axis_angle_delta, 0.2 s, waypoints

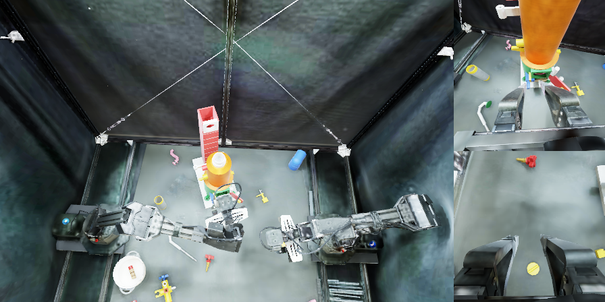R -54 -196 183, -10 47 -88, 98 20 0, 28. L 88 4 181, 77 26 -59, 32 -95 1, 30. Camera -207 7 1226, 44 -2 -90, 4 -100 4

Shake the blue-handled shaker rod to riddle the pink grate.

right position: 0.0 0.0 0.0; rotation: 0.13 0.33 0.94 0.1; gripper: 2.9
left position: -0.1 0.6 -2.4; rotation: -0.25 0.96 0.13 4.0; gripper: 2.9
